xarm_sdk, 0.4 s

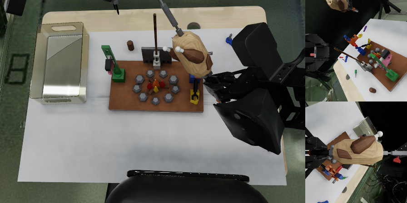R 329 -84 297, 42 55 -73, 74 -67 -7, 13. L 532 140 339, -7 -72 -69, 78 39 -49, 22. Camera 137 8 821, 29 6 -96, 1 -100 -6
right.set_servo_cartesian([329.4, -84.3, 297.4, -174.3, -43.1, 44.3])
right.set_gripper_position(102)
left.set_servo_cartesian([531.9, 139.6, 338.6, -144.8, 32.4, 137.0])
left.set_gripper_position(183)

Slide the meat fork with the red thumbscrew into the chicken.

right.set_servo_cartesian([329.4, -84.3, 297.3, -174.3, -43.1, 44.3])
right.set_gripper_position(0)
left.set_servo_cartesian([504.8, 124.0, 449.2, -128.9, 28.2, 167.1])
left.set_gripper_position(0)
